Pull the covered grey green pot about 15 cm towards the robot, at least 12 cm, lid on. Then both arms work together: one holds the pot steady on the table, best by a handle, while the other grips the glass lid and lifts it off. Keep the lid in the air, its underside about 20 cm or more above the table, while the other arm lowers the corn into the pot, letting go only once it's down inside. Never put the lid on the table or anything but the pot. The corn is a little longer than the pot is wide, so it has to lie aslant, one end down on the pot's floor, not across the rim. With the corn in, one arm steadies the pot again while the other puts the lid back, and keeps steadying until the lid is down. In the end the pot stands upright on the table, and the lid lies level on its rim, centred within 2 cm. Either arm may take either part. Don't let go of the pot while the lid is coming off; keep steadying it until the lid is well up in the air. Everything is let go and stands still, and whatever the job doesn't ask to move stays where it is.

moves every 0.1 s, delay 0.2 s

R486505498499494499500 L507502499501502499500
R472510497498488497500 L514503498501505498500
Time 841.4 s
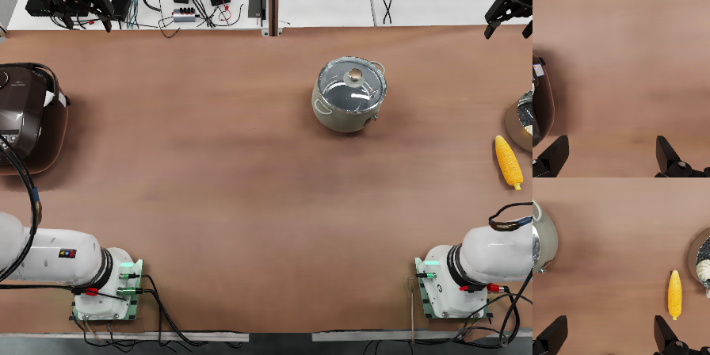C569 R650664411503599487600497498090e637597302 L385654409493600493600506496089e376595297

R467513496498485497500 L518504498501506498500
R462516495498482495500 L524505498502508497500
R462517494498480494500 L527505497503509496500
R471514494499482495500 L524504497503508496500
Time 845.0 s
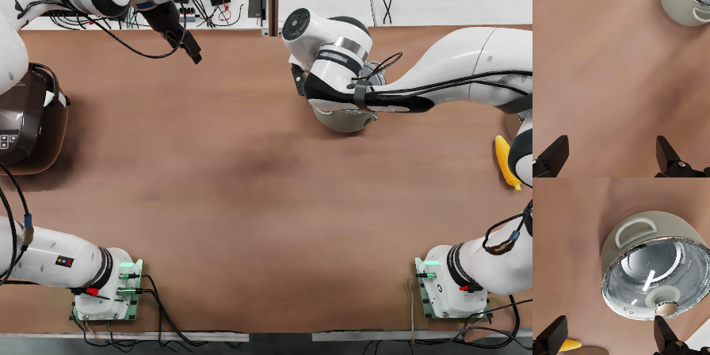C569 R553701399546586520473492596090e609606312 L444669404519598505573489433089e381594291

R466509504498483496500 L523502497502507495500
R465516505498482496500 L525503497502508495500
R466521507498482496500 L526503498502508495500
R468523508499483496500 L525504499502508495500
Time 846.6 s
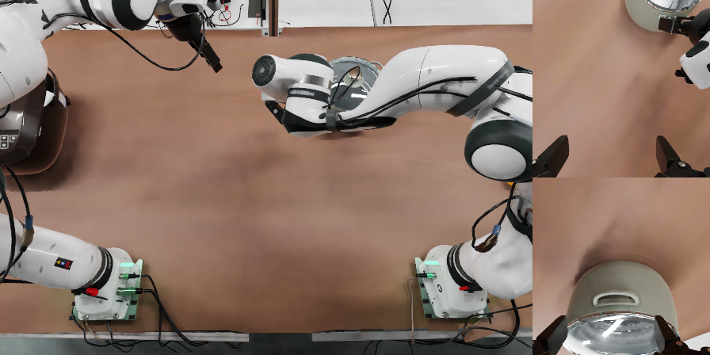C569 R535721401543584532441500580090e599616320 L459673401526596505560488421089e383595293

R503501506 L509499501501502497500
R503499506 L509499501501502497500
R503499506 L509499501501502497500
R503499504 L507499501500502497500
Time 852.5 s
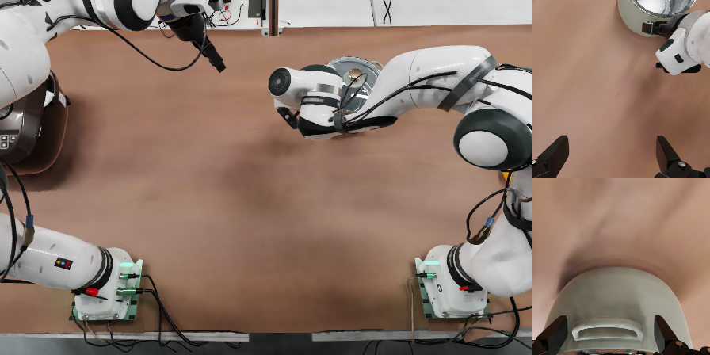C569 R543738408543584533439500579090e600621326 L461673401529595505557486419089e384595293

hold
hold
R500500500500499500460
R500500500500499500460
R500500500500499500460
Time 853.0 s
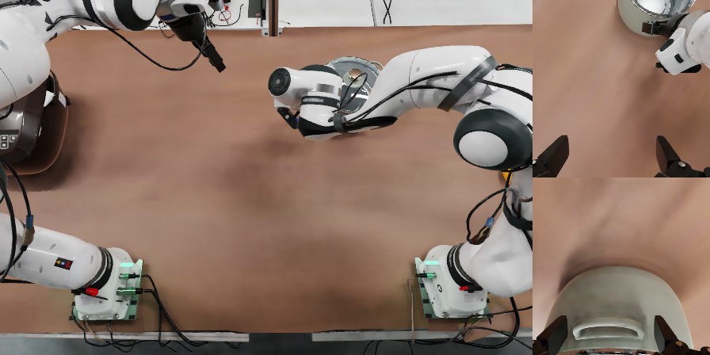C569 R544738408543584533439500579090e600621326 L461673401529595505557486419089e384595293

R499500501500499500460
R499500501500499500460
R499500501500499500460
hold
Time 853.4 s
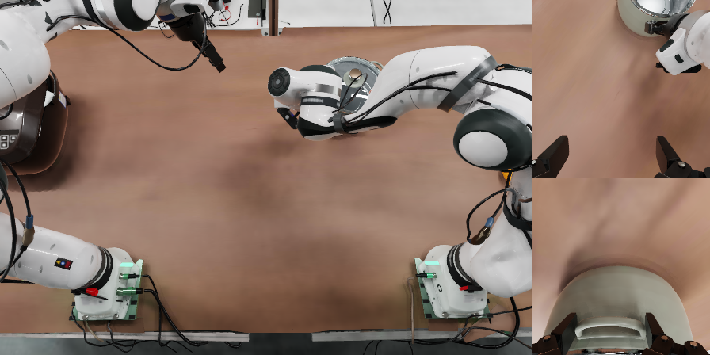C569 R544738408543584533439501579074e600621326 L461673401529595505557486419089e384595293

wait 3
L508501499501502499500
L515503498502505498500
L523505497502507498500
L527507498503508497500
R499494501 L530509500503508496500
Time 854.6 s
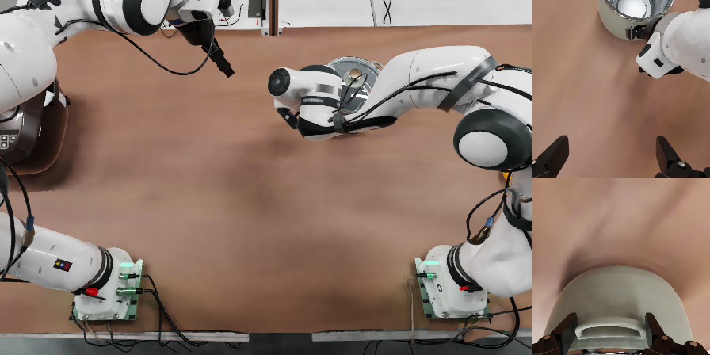C569 R544738408543584533439501579074e600621326 L470673397533594503546486412089e385595294

R497482487500494500490 L534512505503508495500
R496482481500492500490 L534511506503508495500
R494482474500490500490 L534511506503508495500
R493482470500489500490 L534511506503508495500
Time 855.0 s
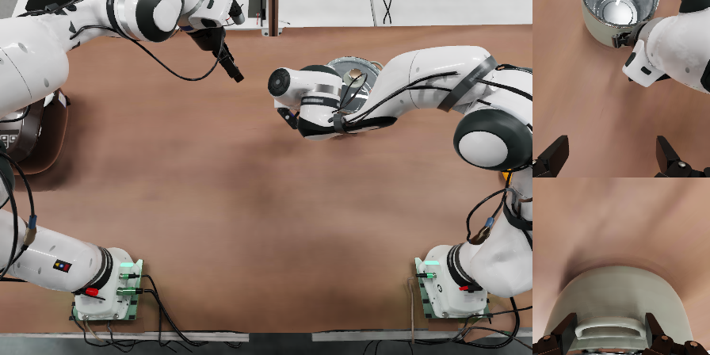C569 R544738408543584534438501578074e600620325 L477676396536593501538487408089e386596296

R492482467500490501490 L535511506503508495500
R493482465501490501490 L535511505503508495500
R494482465501491501490 L535510505503508495500
R494482464501492501490 L535510505503507495500
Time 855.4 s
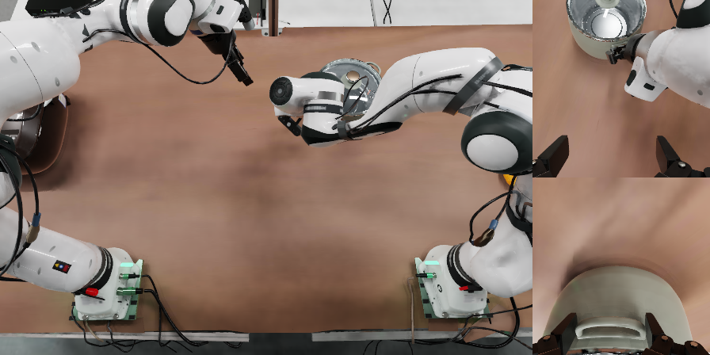C569 R542738402540584537431502572074e601617323 L484677395539592500529488405089e388597299

R495482464501492501490 L535510505503507495500
R495482464501493501490 L536511505503508494500
R496483464502493501490 L536511505503508494500
R497483464502494501490 L535511505503508494500
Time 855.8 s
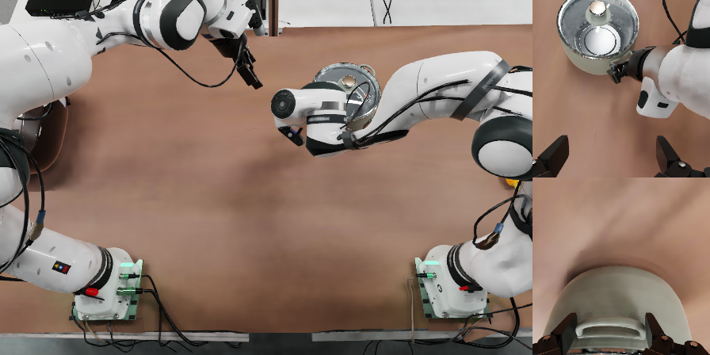C569 R541738396538584539426502567074e602614320 L491679394542591499521489403089e390598301

R497483464502494501490 L535511505503508495500
R498483465502495502490 L536510505502508495500
R498483466502495502490 L536510505502508494500
R498483466502496502490 L537510505502508494500
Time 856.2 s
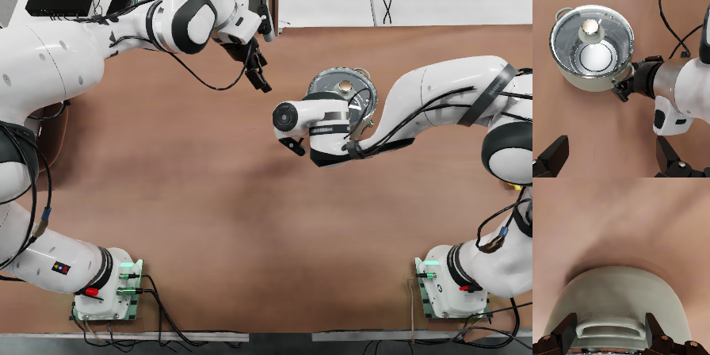C569 R539738390535584542421502561074e603612316 L498681393545589497512490401089e392600304

R498483466502496502490 L536511505503507494500
R498483465502496502490 L537510504503507494500
R498483464502496502490 L537510504503507494500
R498483464502497502490 L537510503502508494500
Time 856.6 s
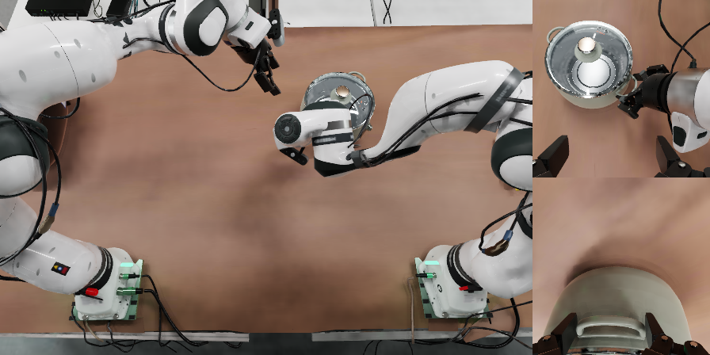C569 R538738383532584543417503556074e604609313 L505683392547588494503492400089e394602308

R498483463502497502490 L537510504502508494500
R498483464503497502490 L537510504502508494500
R498483464503497502490 L537511505502507494500
R499483465503498502490 L537512504502507494500
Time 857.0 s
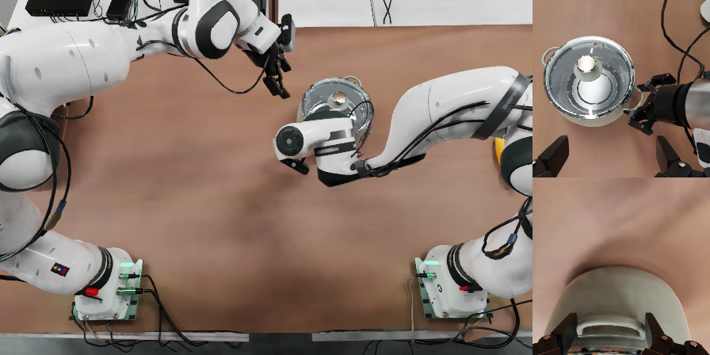C569 R537738376530584545414503551073e605607310 L513685391549587492494494400089e397605311

R499483467503498502490 L537513504502506494500
R499484467503499503490 L536514504502506494500
R499484466503499503490 L536515504503505495500
R499484465502499503490 L535517504503505495500
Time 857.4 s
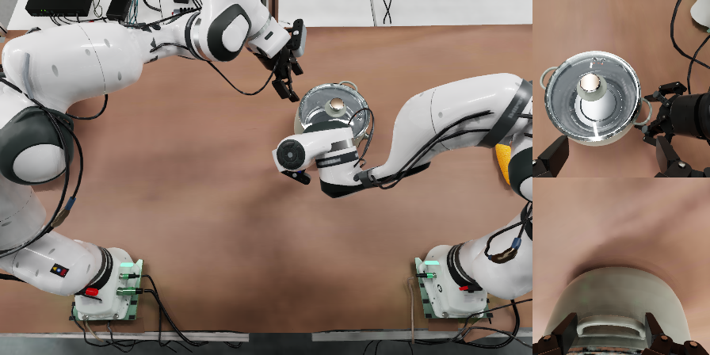C569 R536738369528584546412503546073e606605306 L521687389552585488484496401089e400609316

R499484465502499503490 L534518504503504496500
R500484471502500503490 L532520505502504496500
R501484477502502503490 L531521505502503497500
R501488483502503503490 L529522506502502497500
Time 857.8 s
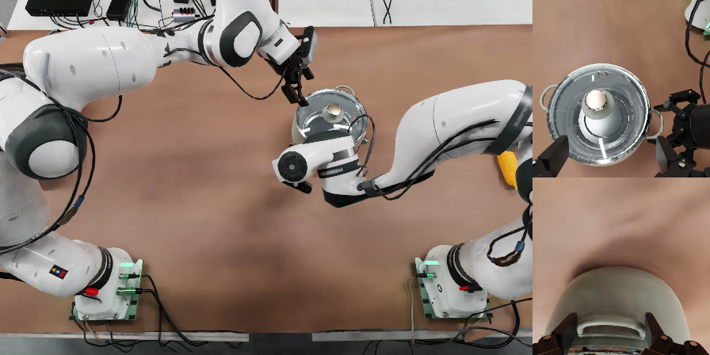C569 R535738363526584548410504542073e606604304 L528691388554583486479497402089e404613319

R502491486502504503490 L527522507503501498500
R502493487502504503490 L522519507503501499500
R502494487502504503490 L519517508503500499500
R502496487502504503490 L517515508503500499500
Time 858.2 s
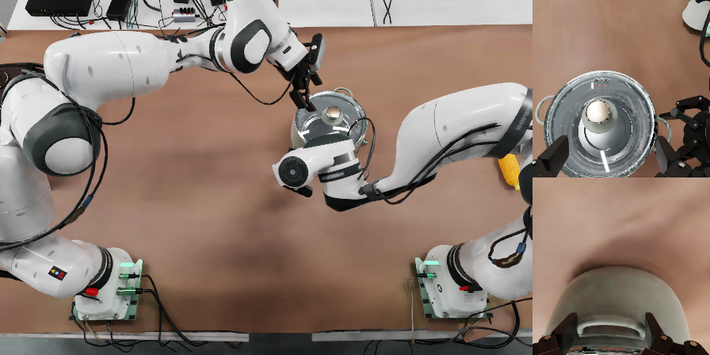C569 R534738362525584548409504542073e606604303 L534696387555582484476497403089e407616321

R502497487502504503490 L515514508503499499500
R502499487502504503490 L515514508503499499500
R502500487502504503490 L514514508503499499500
R502502487502504503490 L513512508503499499500
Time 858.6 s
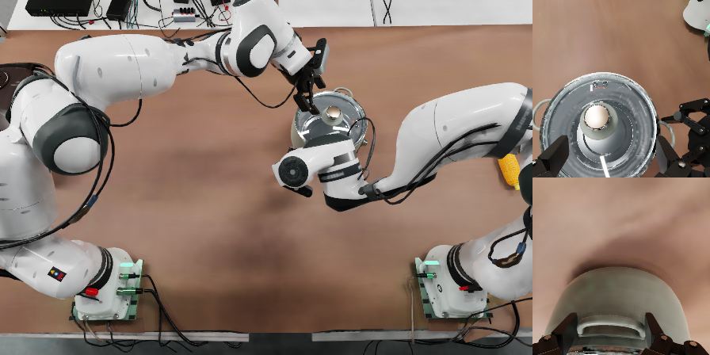C569 R534738362525584548409504542073e606604303 L536699386555582484476497403089e408618323

R502504487502504503490 L511510508503499499500
R502504487502504504490 L509508508503499500500
R502504487502504504490 L509507508503499500500
R502504487501504504490 L508506508
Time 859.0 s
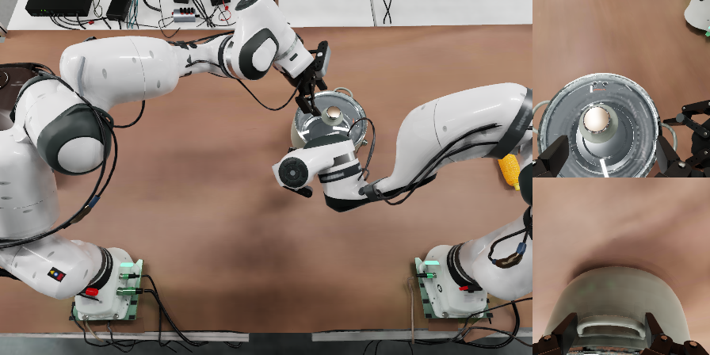C569 R534738362525584548409503542073e606604303 L537700386555582484476497403089e409619323

R502504487501504504490 L508506508
R502504487501504504490 L508506506
R502504487501504504490 L507505504
R502504487501504504490 L504502502
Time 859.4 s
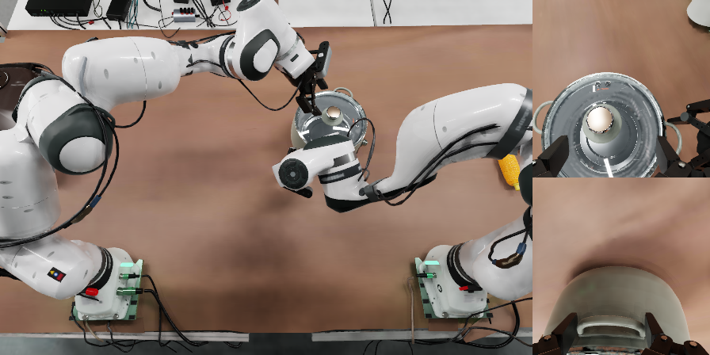C569 R534738362525583549409503542073e606604303 L538701388555582486475500403089e410620324

R502504487501504504490
R502504487501504504490 L499498501
R502504487501504504490 L498497500
R502504487501504504490 L497498499
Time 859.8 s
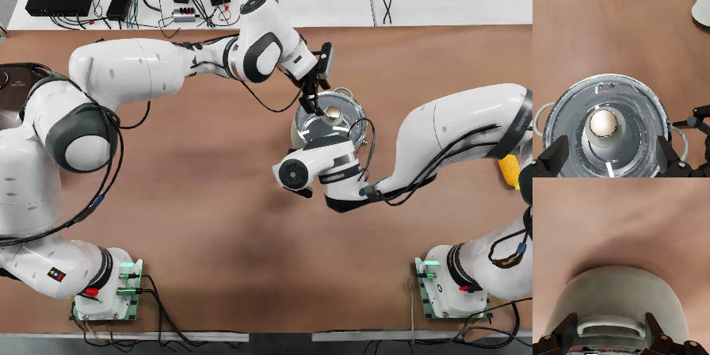C569 R534738362525583549409503542073e606604303 L540702389556582487476500403089e410622325

R502504487500504504490 L497499498
R502504487500504504490 L497500498
R502504487500504504490 L497500498
R502504487500504504490 L497500498
R502504487500504504490 L497500498
R502504487500504504490 L497501498
R502504487500504504490 L497501498
R502504487500504504490 L497501498
R502504487500504504490 L497500498
R502504487500504504490 L498500498
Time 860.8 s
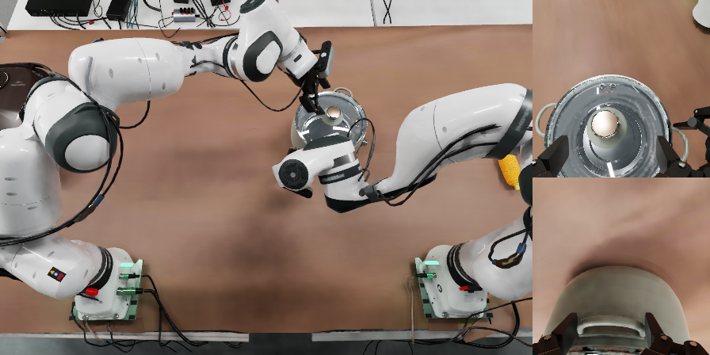C569 R534738362525583549409503542073e606604303 L540702389556582487477500403089e410622325

R502504487500504504490 L498499499
R502504487500504504490 L498499499
R502504487500504504490 L498498499
R502504487500504504490 L498498499
R502504488500504503490 L503506507
R502504490500503503490 L508515515
R502504491500503502490 L512521516
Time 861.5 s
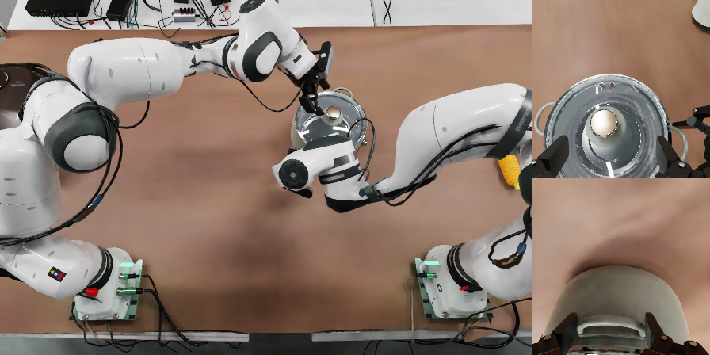C569 R534738362525583549409503542073e606604303 L539702389555582487477500403089e410622325

R501504493500502502490 L518526516
R501504494 L524530512
R501504495 L528531508
R501504495 L526525506
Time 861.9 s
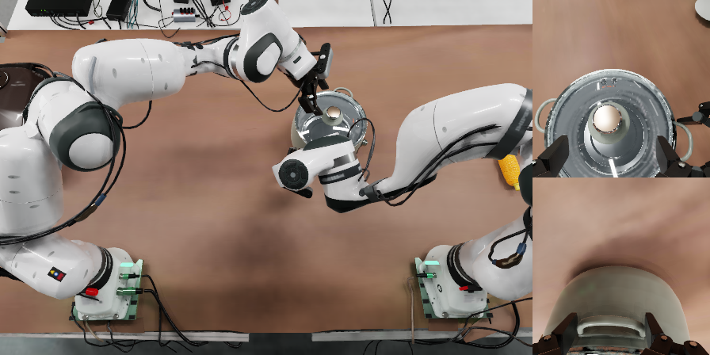C569 R534738362525583549409503542073e606604303 L540706391554583487476500403089e412625327

R501504495 L526522506500499498493
R501504495 L524519508501499498493
R501504495 L522518509501498498494
R501504495 L521517510
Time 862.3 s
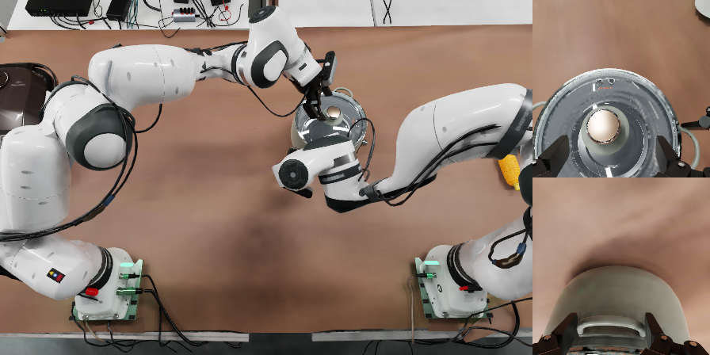C569 R534738362525583549409503542073e606604303 L544712389554583484475498403082e414629329

R501504495 L520517510502498499500
R501504495 L520516510502498499500
R501504495 L519514510502498498500
R501504495 L518513509502498498493
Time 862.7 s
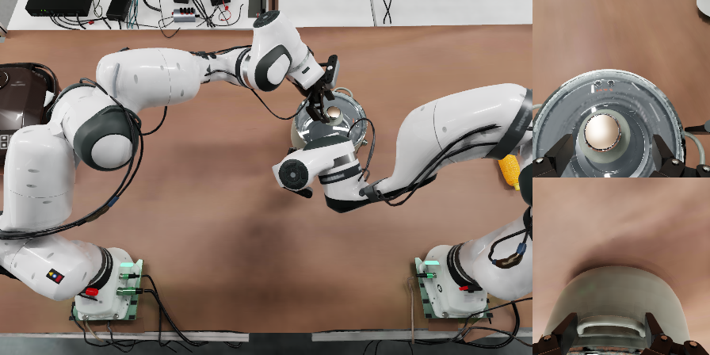C569 R534738362525583549409503542073e606604303 L545715389554583484475498403083e416631329

R501504495 L518514509502498498493
R501504495 L517513509502498499494
R501504495 L516512510
R501504495 L515511510
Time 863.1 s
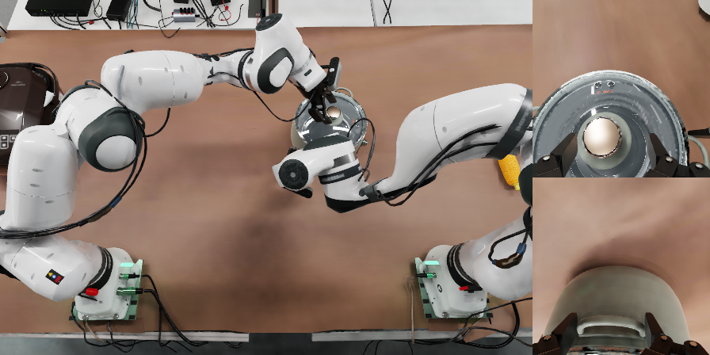C569 R534738362525583549409503542073e606604303 L547716389554583484475498403075e417633329

R501504495 L514510510
R501504495 L513509509
R501504495 L513509509
R501504495 L513509509
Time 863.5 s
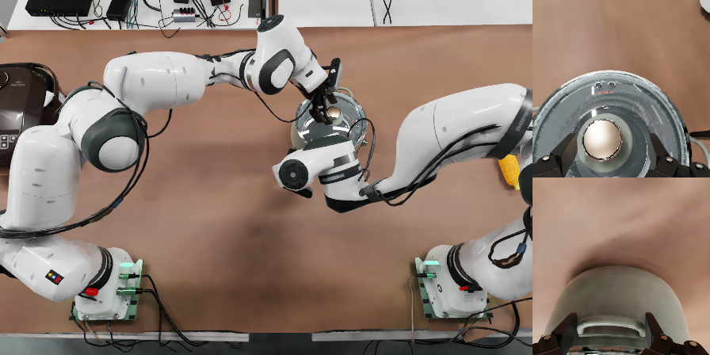C569 R534738362525583549409503542073e606604303 L547717389554583485475498403076e418634329

R501504495 L513507509
R501504495 L510503508
R501504495 L506499506
R501504495 L502496504
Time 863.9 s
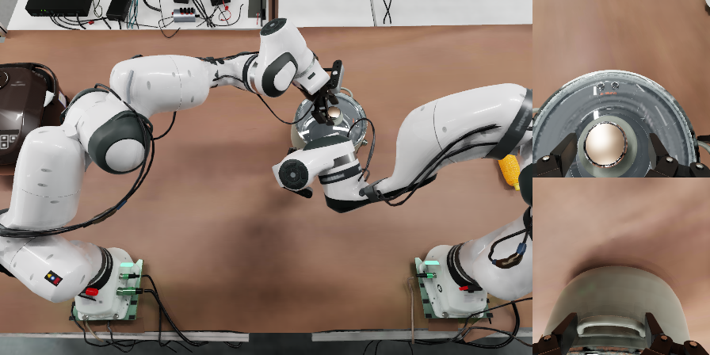C569 R534738362525583549409503542073e606604303 L550720390555583486476499403076e420636330

R501504495 L499496502
R501504495 L498497500
R501504495 L497499498
R501504495 L497500497
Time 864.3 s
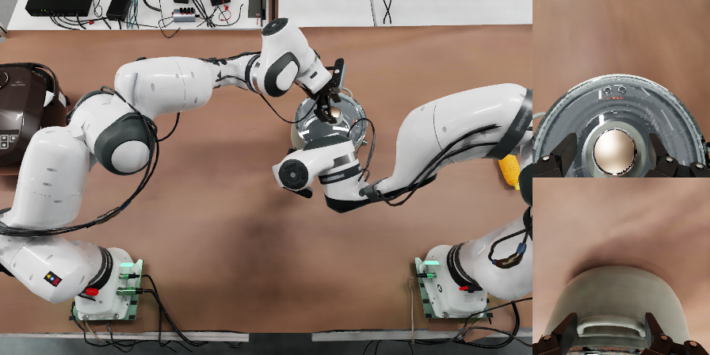C569 R534738362525583549409503542073e606604303 L551719392556582487477500403076e421638330

R501504495 L497500497
R501504495 L497500497
R501504495 L497500497
R501504495 L497500497
R501504495 L497500497
R501504495 L497499498
R501504495 L497499498
R501504495 L497498499
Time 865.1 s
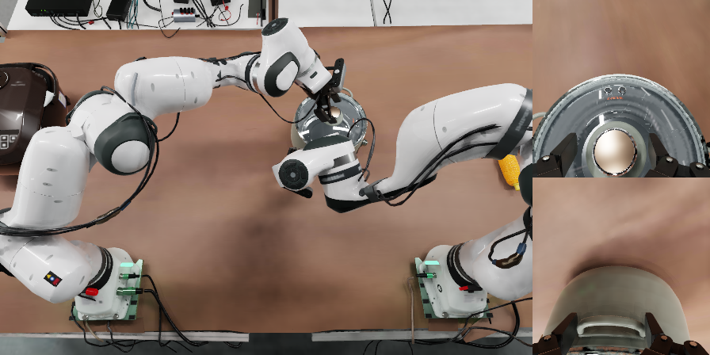C569 R534738362525583549409503542073e606604303 L551720391556582487477500403076e421638330

R501504495 L497498499
R501504495 L498498499
R501504495 L498498499
R501504495 L498499500
R501504495
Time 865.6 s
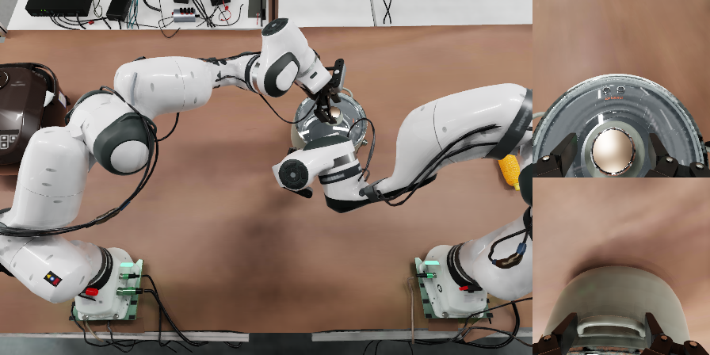C569 R534738362525583549409503542073e606604303 L551719391555582487477500403076e421638330

R501504495
R501504495
R501504495
R501504495
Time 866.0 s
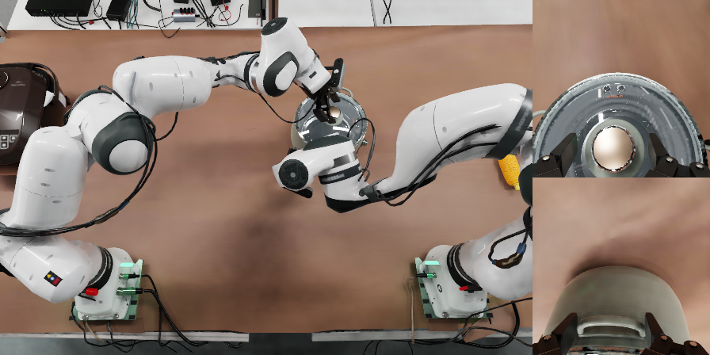C569 R534738362525583549409503542073e606604303 L551719391555582487477500403076e420637330

R501504496 L501500499499500499460
R501504496500501501490 L501500499500500499460
R501504497 L501500499500500499460
R501504497 L501499499500500499460
R501504497 L502499500500500499460
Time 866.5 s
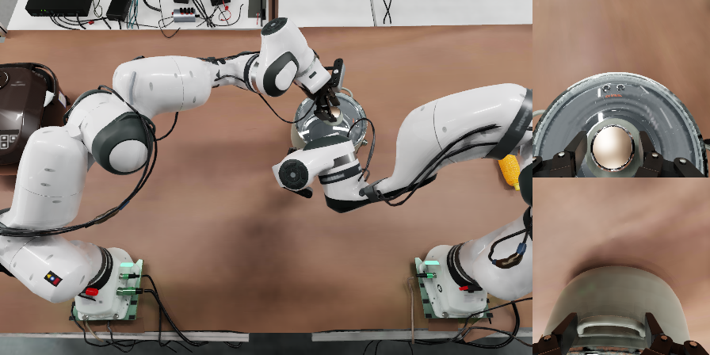C569 R534738362525583549409503542073e606604303 L550719391555582487477500403052e420637330

R501503498 L501499500500500499460
R501504498 L502489500500500499460
R501504498 L502479500
R501503498 L501468500
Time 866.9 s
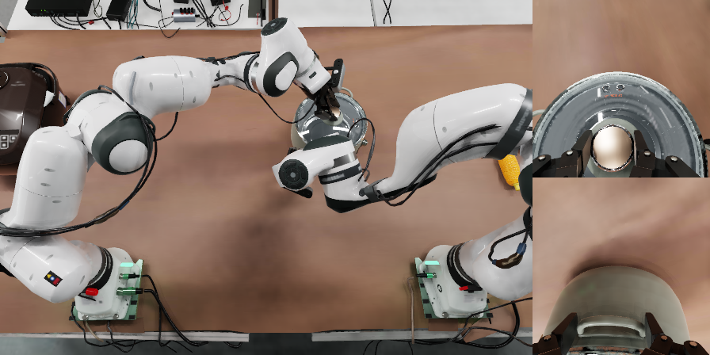C569 R534738362525583549409503542073e606604303 L550719391555582487477500403046e420637330

R501504498 L501458501
R501504498 L498451505
R501504498 L495447510
R501503498 L490448519
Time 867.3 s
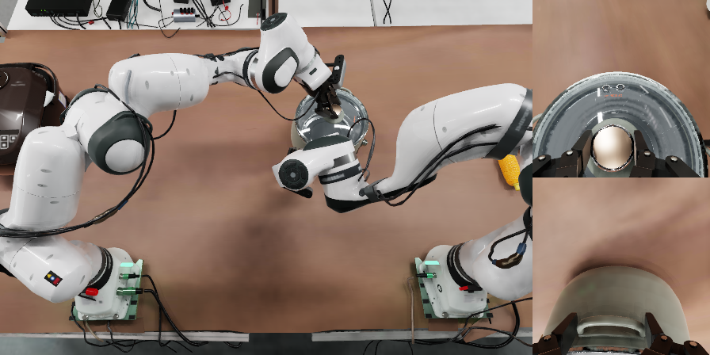C569 R534738362525583549409503542073e606604303 L550712391555582487476500403046e419634329

R501503498 L487451526
R501504498 L489461526
R501504498 L484467526
R501504498 L479470525
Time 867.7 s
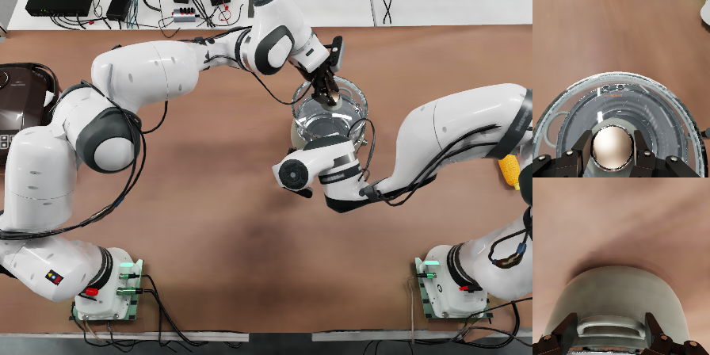C569 R534738362525583549409503542073e606604303 L546701395555583487476500403046e416631328

R501503498 L479472522
R501503498 L472474519
R501504498 L467476517500502498490
R501504498 L464480513500503498490
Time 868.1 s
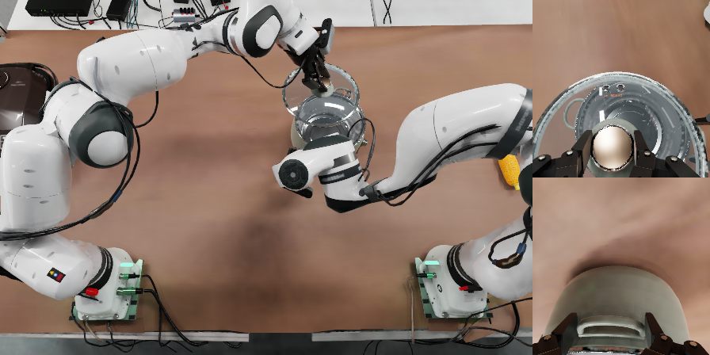C569 R534738362525583549409503542073e606604303 L538696402554583487479499402046e413629330

R501504498 L460483509500503498490
R501504498 L458485506500503497490
R501503498 L458485504500502497490
R501503498 L457485504500502497490
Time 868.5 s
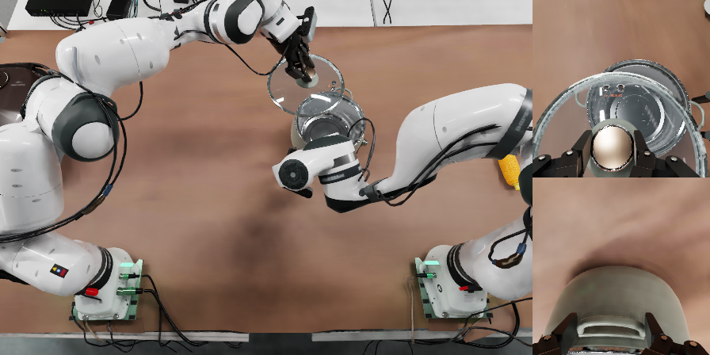C569 R534738362525583549409503542073e606604303 L526693408553584488478499402046e406625330

R501504498 L457485504500501496490
R501504498 L458484505500501496490
R501504498 L458484505500501496490
R501504498 L458484506500502496490
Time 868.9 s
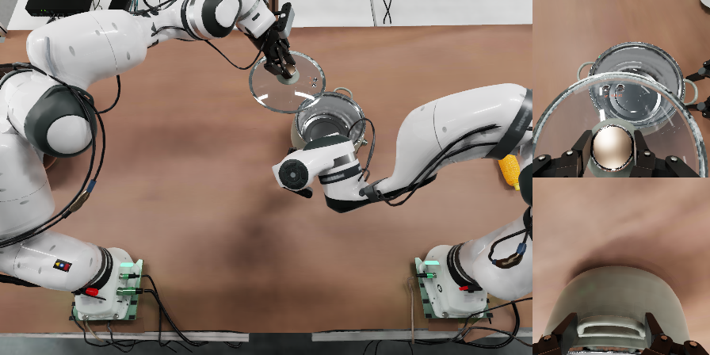C569 R534738362525583549409503542073e606604303 L510692411553584487478499403046e398618328

R501504498 L462484506500502496490
R501503498 L474484504500502496490
R501504498500501501517 L480483503500501496490
R501504498500501501517 L486483502500501495490
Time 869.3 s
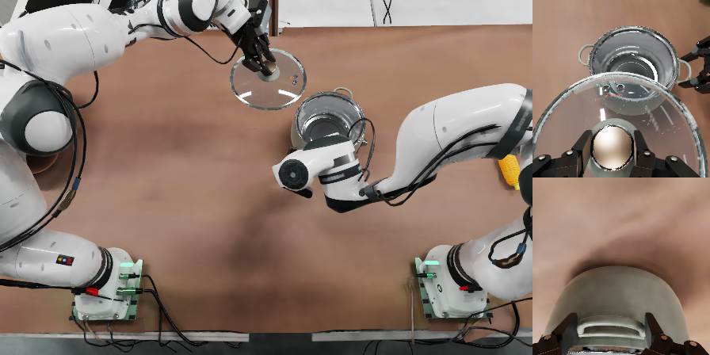C569 R534738362525583549409503542073e606604303 L497692414553584487478499403046e392614327

R501503498500501501517 L488483502501501495490
R501504497500501501512 L489483502501502495490
R502503497 L490482503501502495490
R503502498 L493482503500501495490
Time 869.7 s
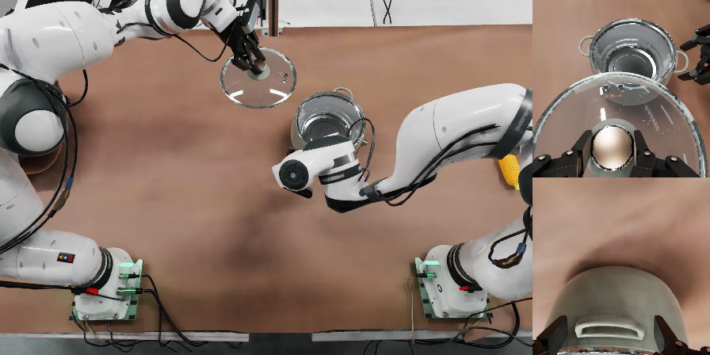C569 R534738362525583550409503541090e606604303 L491692414552584487478498403046e389612325

R503501498 L495482503500501495490
R503501499 L496482503501501495490
R502500499 L497482503501502495490
L497482502501501495490
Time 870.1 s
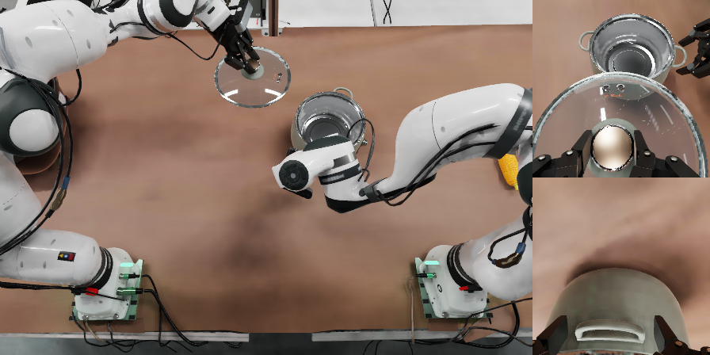C569 R534739361525583549409503541090e606604304 L486692415552584486478498403046e388611324

L500482502501501495490
L502482502501501495490
L504482502501501495490
L505483502501501495490
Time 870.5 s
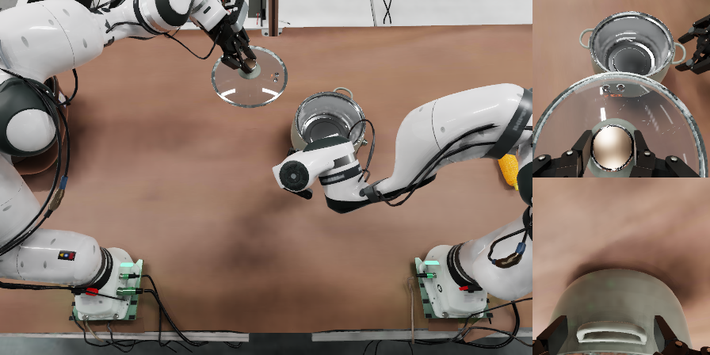C569 R534739361525583549409502542090e606604304 L484692415552584487478498403046e387610324

L506483502500501495490
L504485502501501496490
L502489502
L502494503
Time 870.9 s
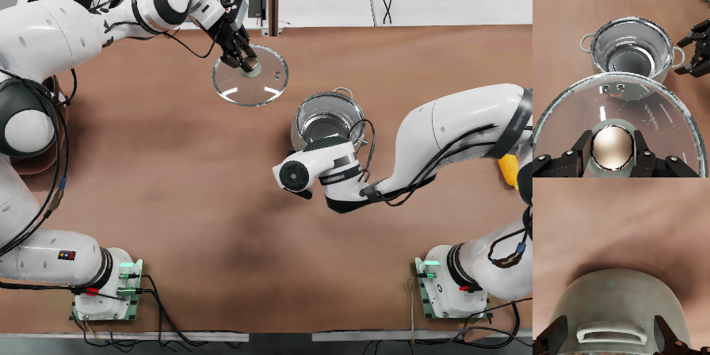C569 R534739361525583549409502542090e606604304 L485689415555582487477499403046e387610323

L501498502
L501500502
L501501502
L501501502
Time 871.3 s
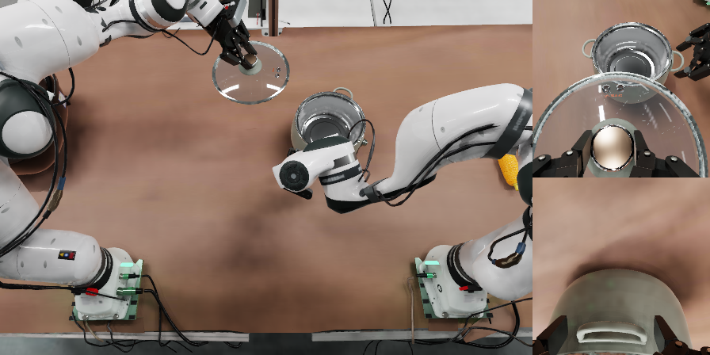C569 R534738361525583549409502542090e606604303 L485687415556582487477500403046e386609322

L501502502
L501502502
L501502502
L501502502
L502502502
L502501502
L502501502
L502501501
L502501501
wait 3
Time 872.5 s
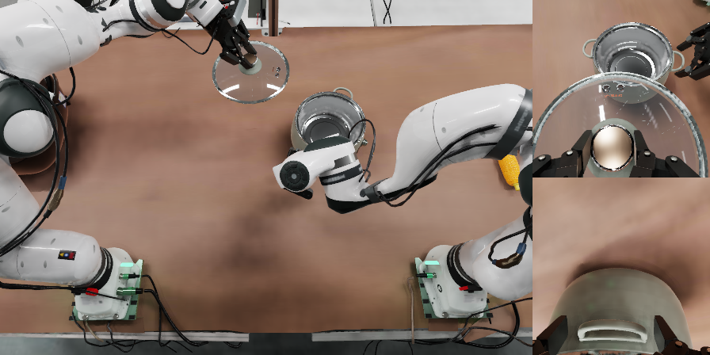C569 R535738361525583549409502542090e606604303 L485688416556582487477500403046e387610323

hold
hold
hold
hold
